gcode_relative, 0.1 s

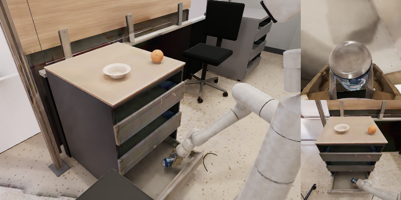R 536 -91 147, 37 43 -83, -75 66 1, 67. Camera 66 770 1313, 51 -66 -56, -79 -61 0

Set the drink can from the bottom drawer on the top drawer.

G91 G1 X-4.6 Y0.1 Z12.8 A0.0 B0.0 C0.0 S26.7
